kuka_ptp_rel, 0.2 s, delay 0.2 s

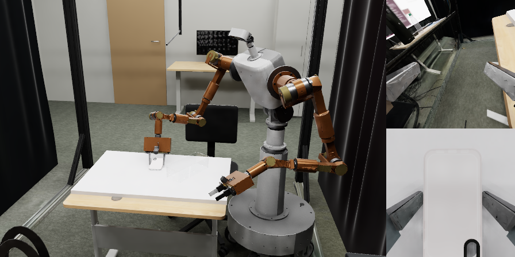R joints 149 -86 -83 -78 24 91 -51, 505 -185 16, 18 37 -91, 90 -43 0, 73. L joints 80 95 -88 -117 33 35 -15, 420 469 148, 92 3 -38, -10 -94 -33, 84. Camera 940 1610 902, -33 -88 -34, -94 35 0

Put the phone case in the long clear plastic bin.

R: PTP_REL {A1 0.94, A2 0.00, A3 0.37, A4 -2.38, A5 -0.05, A6 3.33, A7 0.85}
R: GRIP(61.0)
L: PTP_REL {A1 -0.87, A2 -0.19, A3 1.83, A4 0.03, A5 -0.17, A6 1.17, A7 0.45}
L: GRIP(45.0)
